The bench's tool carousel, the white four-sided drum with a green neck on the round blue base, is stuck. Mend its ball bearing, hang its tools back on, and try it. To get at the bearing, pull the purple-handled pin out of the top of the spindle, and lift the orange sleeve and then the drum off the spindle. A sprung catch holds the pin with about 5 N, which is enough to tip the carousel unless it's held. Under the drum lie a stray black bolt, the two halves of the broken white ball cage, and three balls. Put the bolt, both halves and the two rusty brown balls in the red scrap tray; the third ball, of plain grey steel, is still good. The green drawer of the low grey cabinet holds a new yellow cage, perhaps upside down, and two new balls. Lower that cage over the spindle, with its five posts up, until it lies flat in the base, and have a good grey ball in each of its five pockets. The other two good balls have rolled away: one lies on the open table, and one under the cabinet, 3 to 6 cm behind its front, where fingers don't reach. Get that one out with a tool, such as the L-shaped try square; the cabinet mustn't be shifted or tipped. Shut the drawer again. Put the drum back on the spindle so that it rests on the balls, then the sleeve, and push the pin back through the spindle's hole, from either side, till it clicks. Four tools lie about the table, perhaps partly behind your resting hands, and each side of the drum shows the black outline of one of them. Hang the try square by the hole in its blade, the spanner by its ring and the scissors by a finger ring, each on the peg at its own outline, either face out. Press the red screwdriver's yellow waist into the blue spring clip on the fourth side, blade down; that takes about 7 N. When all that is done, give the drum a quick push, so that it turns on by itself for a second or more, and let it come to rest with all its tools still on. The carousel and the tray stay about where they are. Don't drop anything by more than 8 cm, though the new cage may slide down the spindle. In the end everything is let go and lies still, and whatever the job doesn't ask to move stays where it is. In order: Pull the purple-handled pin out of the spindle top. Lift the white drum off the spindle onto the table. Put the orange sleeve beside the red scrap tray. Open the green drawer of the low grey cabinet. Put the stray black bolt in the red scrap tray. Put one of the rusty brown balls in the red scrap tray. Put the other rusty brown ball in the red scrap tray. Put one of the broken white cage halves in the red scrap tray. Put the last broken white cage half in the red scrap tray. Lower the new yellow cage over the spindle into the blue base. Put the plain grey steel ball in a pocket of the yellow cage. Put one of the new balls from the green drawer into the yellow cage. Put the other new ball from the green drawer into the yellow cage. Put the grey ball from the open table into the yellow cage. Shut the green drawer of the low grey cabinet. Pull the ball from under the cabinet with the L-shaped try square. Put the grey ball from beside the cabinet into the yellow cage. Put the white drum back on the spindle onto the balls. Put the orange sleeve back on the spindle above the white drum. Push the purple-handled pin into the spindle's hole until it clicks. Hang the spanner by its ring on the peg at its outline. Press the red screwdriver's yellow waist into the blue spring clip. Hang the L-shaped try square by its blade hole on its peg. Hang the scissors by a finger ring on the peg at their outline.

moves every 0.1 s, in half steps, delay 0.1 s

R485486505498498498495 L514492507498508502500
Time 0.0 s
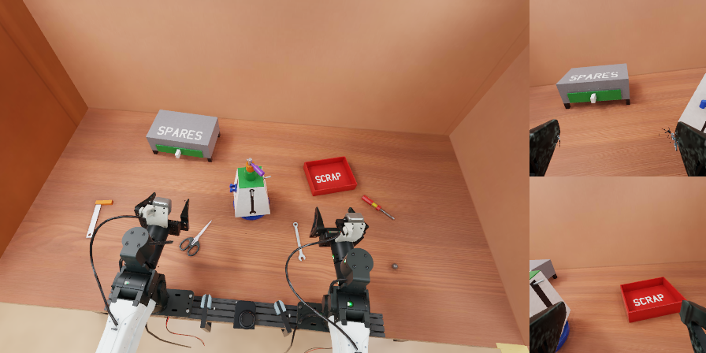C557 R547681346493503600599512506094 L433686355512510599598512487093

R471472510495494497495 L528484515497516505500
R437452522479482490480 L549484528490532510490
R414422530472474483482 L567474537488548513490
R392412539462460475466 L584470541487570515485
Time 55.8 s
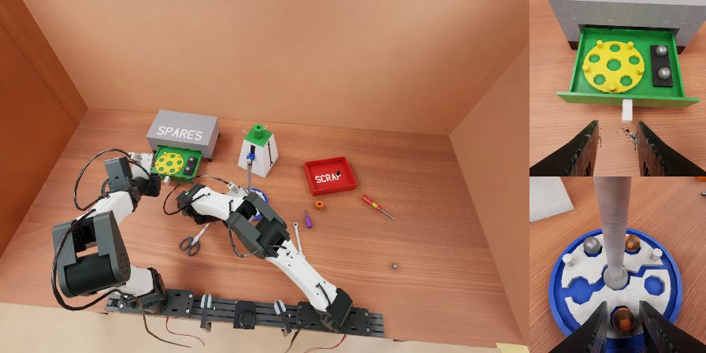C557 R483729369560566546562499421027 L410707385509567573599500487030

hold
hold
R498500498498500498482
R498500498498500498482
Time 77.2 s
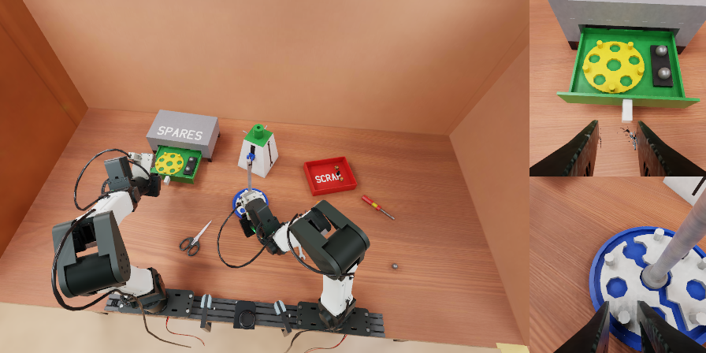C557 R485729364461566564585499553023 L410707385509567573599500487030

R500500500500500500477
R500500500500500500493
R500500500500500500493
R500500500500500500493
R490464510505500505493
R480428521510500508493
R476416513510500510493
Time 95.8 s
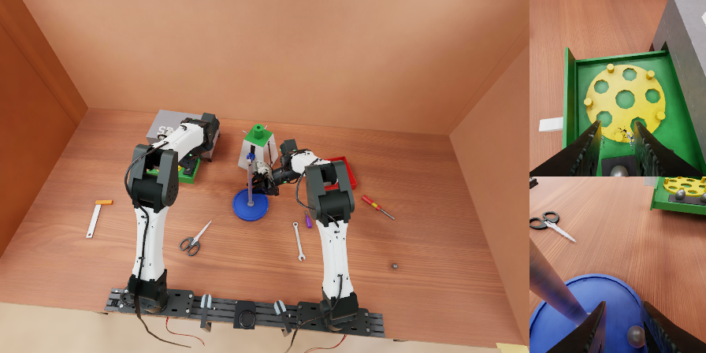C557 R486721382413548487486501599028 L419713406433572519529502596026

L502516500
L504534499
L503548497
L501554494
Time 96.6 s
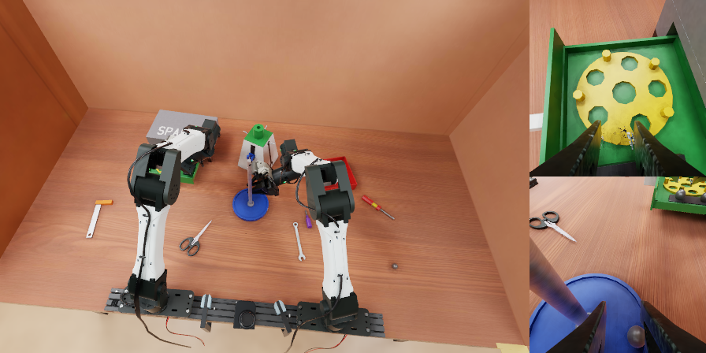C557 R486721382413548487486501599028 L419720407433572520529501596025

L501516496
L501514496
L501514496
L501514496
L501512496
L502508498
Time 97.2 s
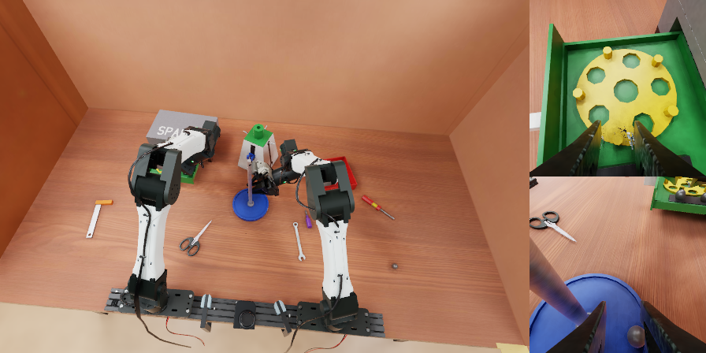C557 R486721382413548487486501599028 L419721406433572519529502596025

L502504500
hold
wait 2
R496514509
R494528518
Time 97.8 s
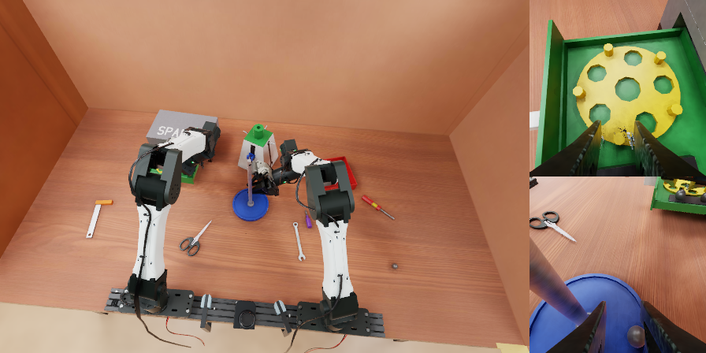C557 R486721383413548487486501599028 L419722406433572519529502596025

R492540520
R492540522
R492526520
R495524513
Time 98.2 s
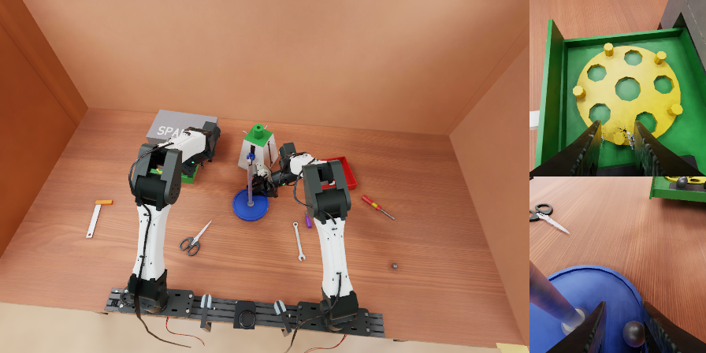C557 R485727384413548487486502599028 L419722406433572518529502596025

R496518509
R496508511
R496506509
R496506509
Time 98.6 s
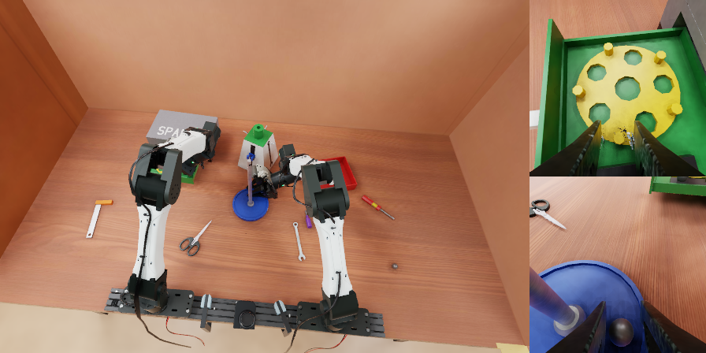C557 R485729384413547487486502599028 L419722406433572519529502596025

R498504509
R498506509
R498504509
R499504506
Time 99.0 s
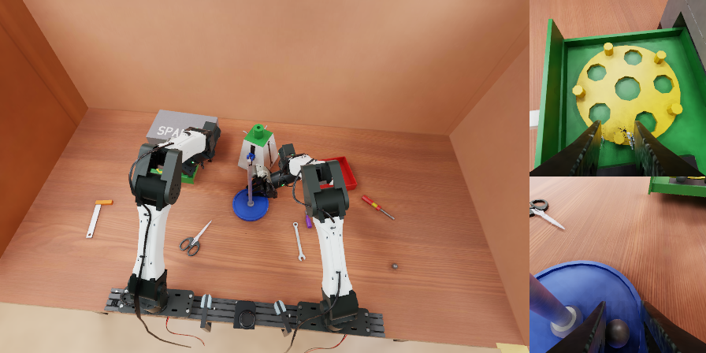C557 R484729385413547487486502599028 L419722406433572519529502596025

R501504504
R502504502
R502504500
R502504500
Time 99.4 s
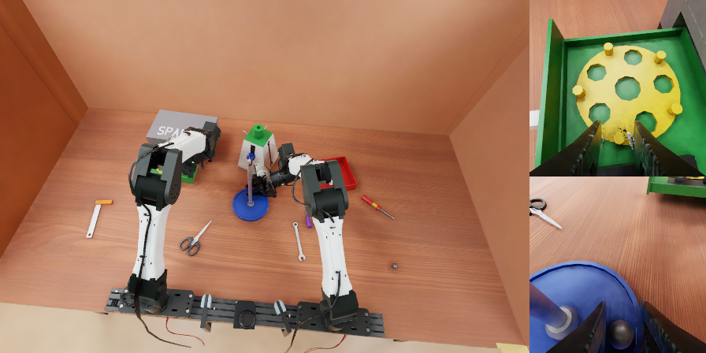C557 R484729385413547487486501599028 L419722406433572519529502596025

R502504500
R502504500
R502504500
R502504500
R502504500
R502504500
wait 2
R500502500500500500480 L500500500500500500475
R500502500500500500480 L500500500500500500475
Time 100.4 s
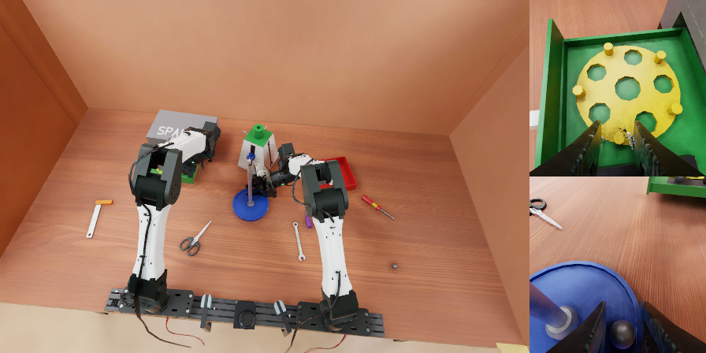C557 R484729386413548487486501599023 L419722406433572519529502596017

R502504498498500500490 L500500500500500500493
R502504498498500500492 L500500500500500500493
R502502498500500500492 L500500500500500500493
R502502498500500500492
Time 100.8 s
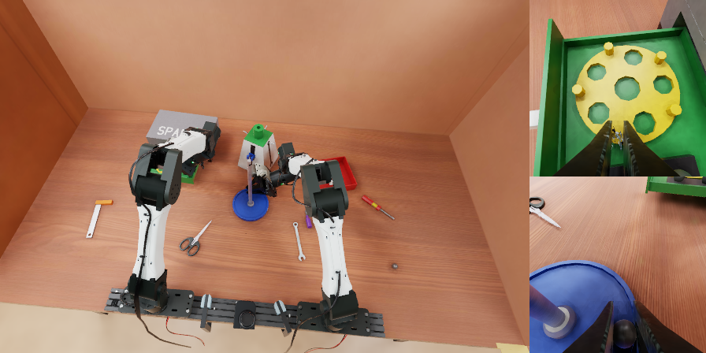C557 R484729386413548487486500599017 L419722406433572519529502596008

R500472502502500502490 L502462510506500499493
R499442506506500501490 L505424522514500497493
R508434500502502502490 L505404522516500497493
R519428494502504502490 L505390523518500496493
R545408501508514510490 L513374512513506495493
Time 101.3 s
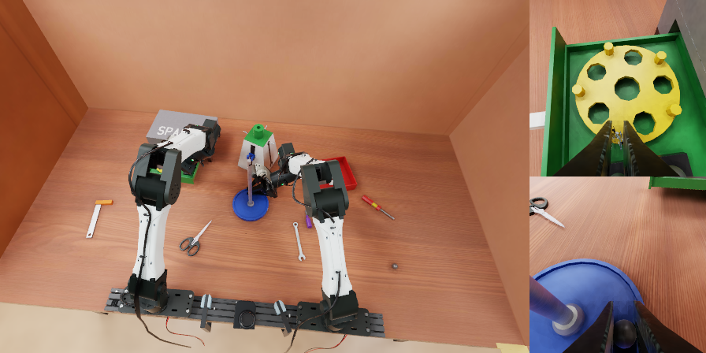C557 R485729384415550486486505599017 L419719406433572518529503596008

R569392506512524518490 L520360508512514491493
R587380494514538526490 L543358483505532485493
R586378471513542530490 L561360458496548482493
R580374426506550540490 L581362440490570480493
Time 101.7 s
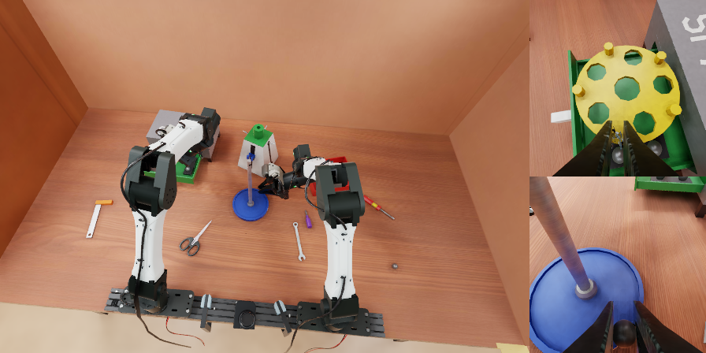C557 R499722382413549505505498600017 L425701404440576525539501592008

R578374397504556546490 L594370433488586480493
R579380371492558551490 L596382433488598482493
R577390363485554554490 L595390435489604486493
R573404362484546550490 L591398438494608491493
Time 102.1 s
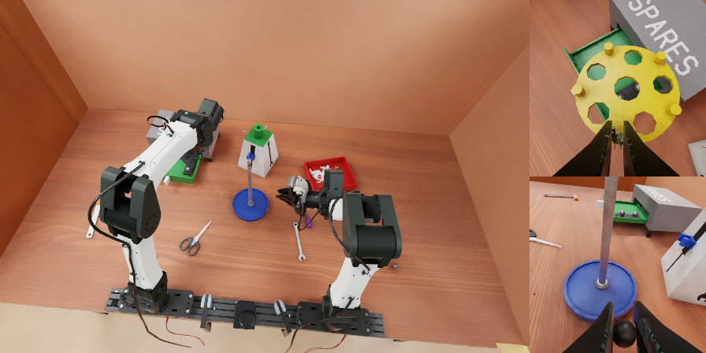C557 R512708369413531538536485592017 L438685395460582541571500571008

R571414362486538548490 L591404438498610492493
R562420370494528538490 L591404436505612497493
R554424378500518531490 L592402433512612497493
R534436403506504519490 L598390432522612499493
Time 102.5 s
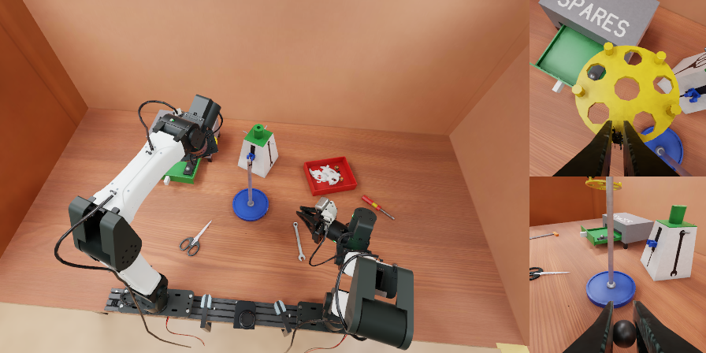C557 R527696349424516562563500577017 L452671386490584554597496526008

R517444425513494512490 L602378433529612500493
R500460451517486503490 L607388426531604502493
R492462471526484497490 L608396424531598502493
R491460486529484492490 L592432433527576500493
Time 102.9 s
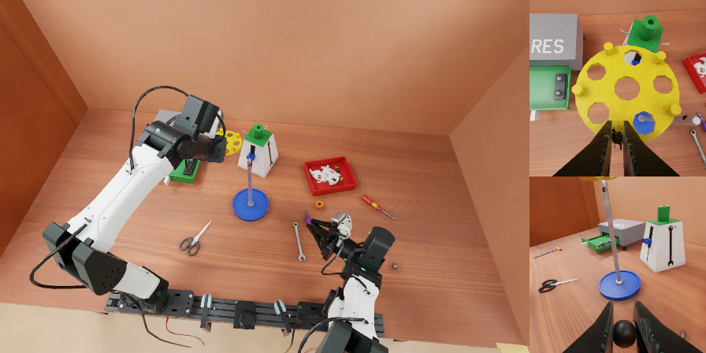C557 R531692339426513566568511573017 L469658376519578559596497473008

R491464488523488493490 L569460449520556500493
R494470489520490496490 L536496466514532499493
R494468491519490494490 L514524479506518501493
R494476491514492497490 L501514485504510499493
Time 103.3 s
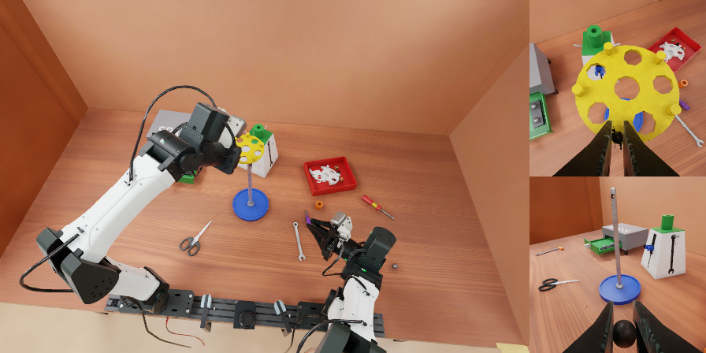C557 R531690339425510565566505575017 L480657371534574558586501448008

R497482495510494498490 L499492488505508497493
R500488498506496499490 L499474488507508494493
R500496500 L499472488507506494493
L499472488507506494493
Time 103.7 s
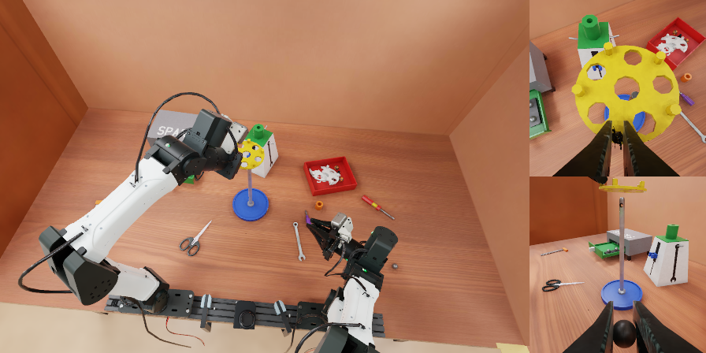C557 R530688338423508563563500578017 L480661370534576556585502447008

L499472488507506494493
L500476490507504494493
L501486494
hold
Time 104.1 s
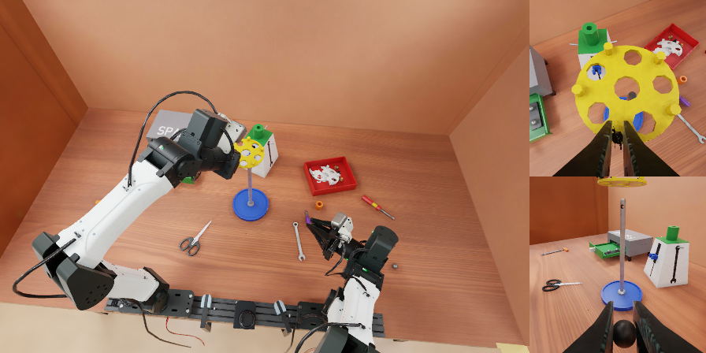C557 R530687338422507563563500578017 L480657369537573558584501446008

L502504500
L500504502
hold
hold
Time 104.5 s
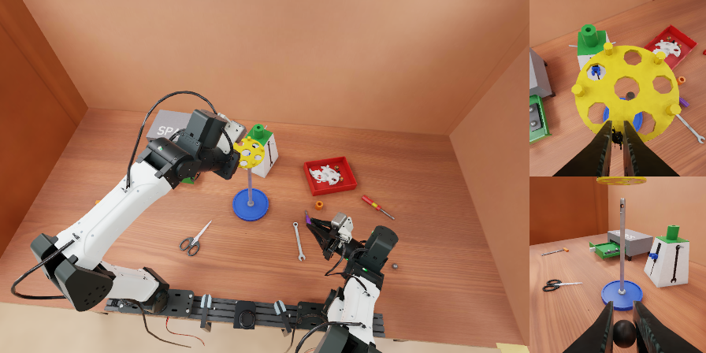C557 R530688338422507562563500578017 L480657369537572558584501445008

L496518501
L494534501
L492546500
L492544500
L492554500
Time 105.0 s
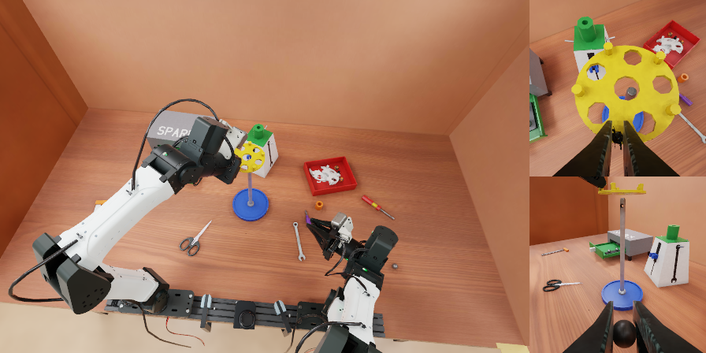C557 R530688338422507562563501578017 L480663369537573558583501445008

L493564497
L491584498
L491598498
L491608498
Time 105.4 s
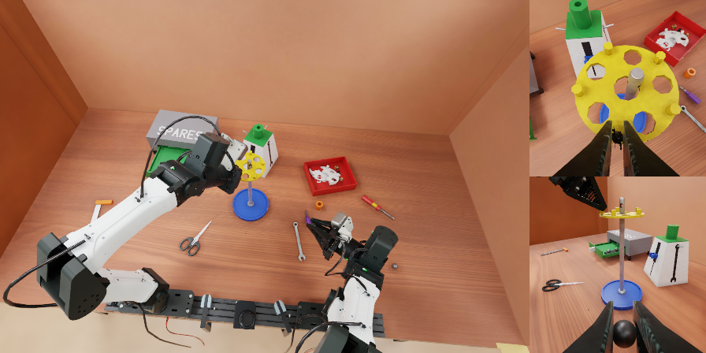C557 R530688338422508563563501578017 L481676369538572558583501444008

L491610496
L491610498
L491614498
L491622498493498506493
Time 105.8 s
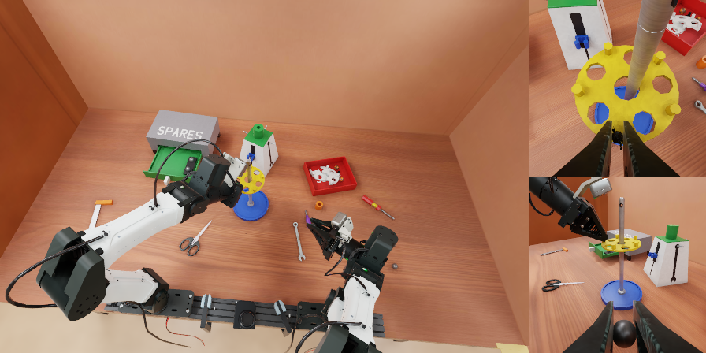C557 R530688338423508563563501578017 L481693369539570560583501444008

L489628496491498506493
L489616496493498506493
L489604496493498506493
L489582496493498506493
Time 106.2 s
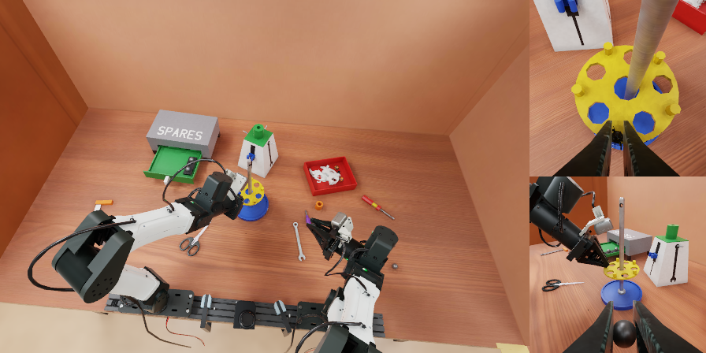C557 R530688338423508563563501578017 L481711369539570559583501444008

L489568498495498505493
L492554500
L492548500495498503493
L491536498495498503493
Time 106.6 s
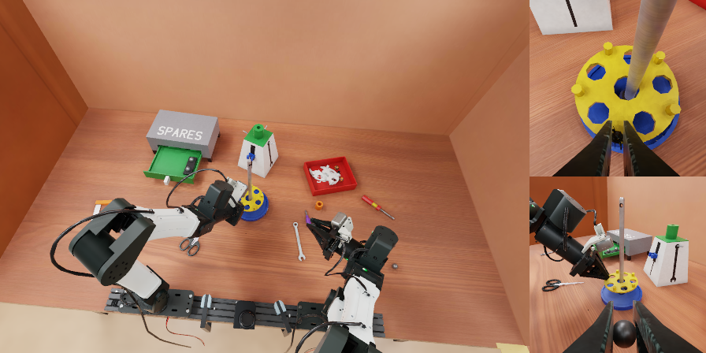C557 R530688338423508563563501578017 L480721368539571559583501444008

L492522500
L492514502
L492512502
L492512502
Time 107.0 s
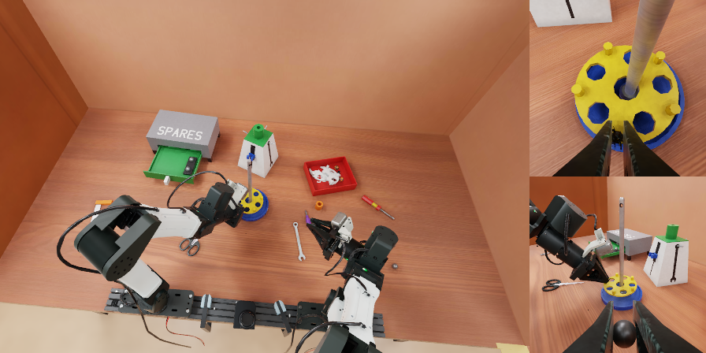C557 R530688338423508563563501578017 L480723368539571558583501444008

L492512502
L492510502
L495506503
L495504503
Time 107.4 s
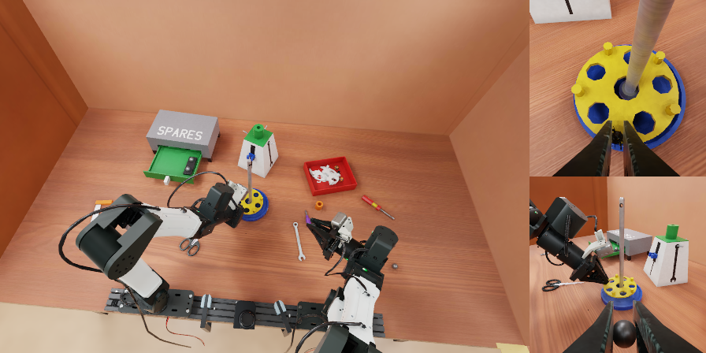C557 R530688338423508563563501578017 L480724368539572557583501444008

L495504503
L495502503
L495502503
L496500501
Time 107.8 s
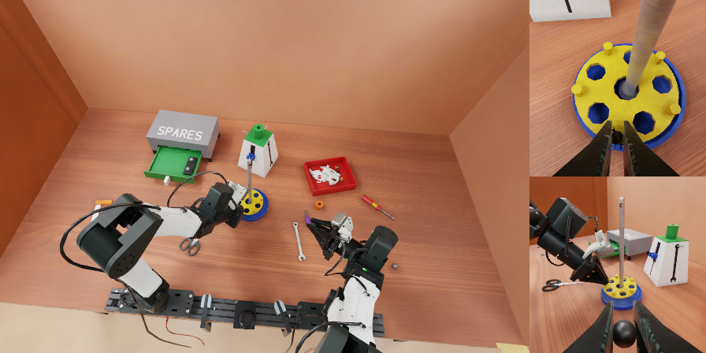C557 R530688338423508563563501578017 L480724368539572557583500444008

hold
L496500501
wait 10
L504506501
L513512501
L513512501
L514508499
L514500499
